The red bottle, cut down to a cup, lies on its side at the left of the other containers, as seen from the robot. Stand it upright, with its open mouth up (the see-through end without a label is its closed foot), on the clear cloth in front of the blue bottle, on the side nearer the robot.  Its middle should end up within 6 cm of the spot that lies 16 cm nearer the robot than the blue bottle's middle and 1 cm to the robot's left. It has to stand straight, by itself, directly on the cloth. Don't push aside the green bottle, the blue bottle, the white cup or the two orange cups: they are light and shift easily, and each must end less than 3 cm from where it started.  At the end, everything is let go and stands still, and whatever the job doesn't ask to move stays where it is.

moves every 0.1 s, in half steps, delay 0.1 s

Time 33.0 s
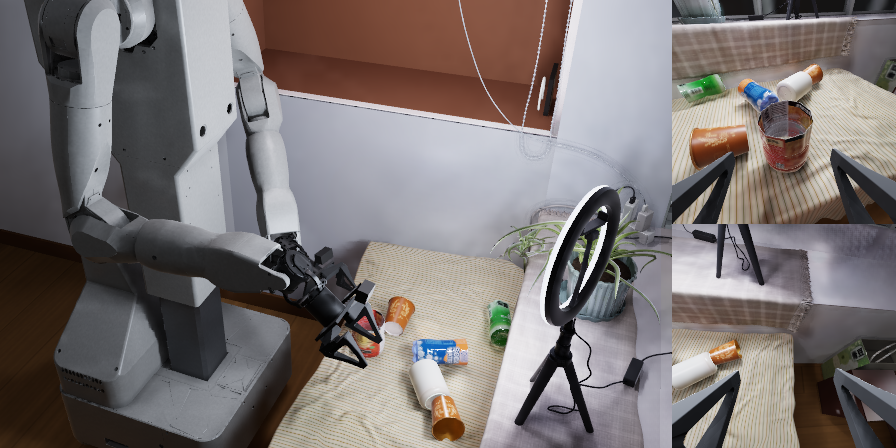C535 R518753505571559461463485408089e381726573 L509805604574525437434503425089e444719716 E500555

hold
hold
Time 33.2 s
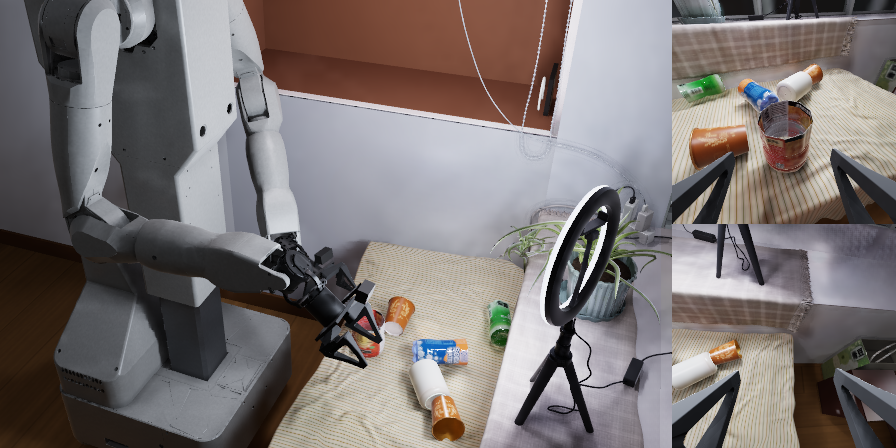C535 R518753505571559461463485408089e381726573 L509805604574525437434503425089e444719716 E500555

hold
hold
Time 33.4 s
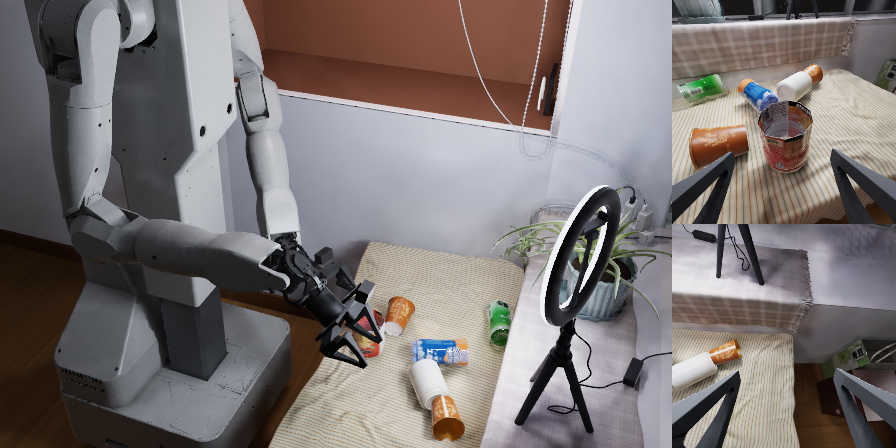C535 R518753505571559461463485408089e381726573 L509805604574525437434503425089e444719716 E500555

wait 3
L501504502
hold
R501504502
R500504500
done
